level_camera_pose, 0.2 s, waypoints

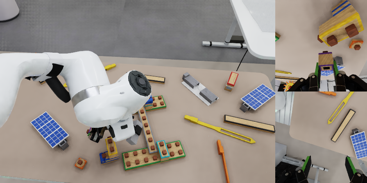R 490 476 360, 0 100 0, -23 0 97, 80. L -155 647 354, -48 87 12, -24 0 -97, 31. Camera 738, 0 77 64, 100 0 0
R623619340500600500477500597080 L461662339452587512476500403031

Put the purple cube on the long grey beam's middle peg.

R620619341496600500478499598043 L463661339458590511477501403000
